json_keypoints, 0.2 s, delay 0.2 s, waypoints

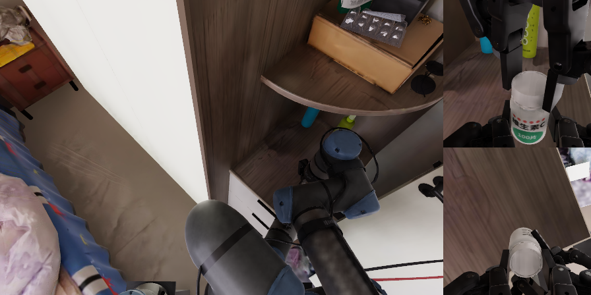R 359 -284 148, 0 0 -100, -94 -35 0, 34. L 358 -284 108, 78 -50 -38, -55 -84 0, 37. Camera 73 -10 985, 46 1 -89, 1 -100 0
{"right": {"points": [359.0, -284.0, 267.7, 384.6, -274.3, 147.7, 333.7, -293.3, 147.7]}, "left": {"points": [265.0, -223.0, 153.6, 342.6, -307.5, 108.3, 373.7, -259.6, 108.2]}}

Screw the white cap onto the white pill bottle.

{"right": {"points": [358.2, -284.2, 266.7, 368.1, -281.2, 146.7, 348.6, -286.9, 146.7]}, "left": {"points": [265.5, -222.6, 153.5, 353.1, -291.5, 108.0, 363.9, -274.7, 107.8]}}
